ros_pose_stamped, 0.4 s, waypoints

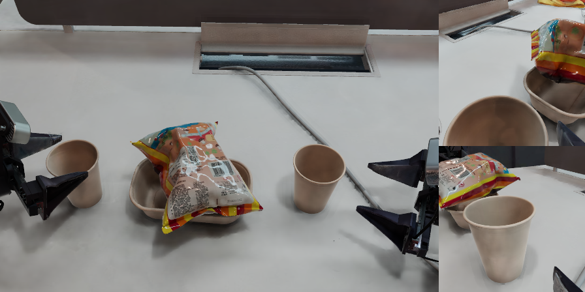R 357 -214 74, 38 92 -9, 93 -38 -2, 87. L 380 235 100, 60 -76 -26, -78 -63 2, 87. Camera -51 -3 599, 68 2 -73, 3 -100 0
right_pose: {position: {x: 0.3567, y: -0.2139, z: 0.0735}, orientation: {x: -0.617, y: -0.405, z: -0.556, w: 0.382}}
right_gripper: {position: 0.0868}
left_pose: {position: {x: 0.3801, y: 0.2350, z: 0.1001}, orientation: {x: 0.718, y: -0.336, z: 0.545, w: 0.271}}
left_gripper: {position: 0.0872}

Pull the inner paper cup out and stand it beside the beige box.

right_pose: {position: {x: 0.3569, y: -0.2139, z: 0.0735}, orientation: {x: -0.617, y: -0.405, z: -0.556, w: 0.382}}
right_gripper: {position: 0.0878}
left_pose: {position: {x: 0.3529, y: 0.2683, z: 0.1305}, orientation: {x: 0.718, y: -0.336, z: 0.546, w: 0.270}}
left_gripper: {position: 0.0878}
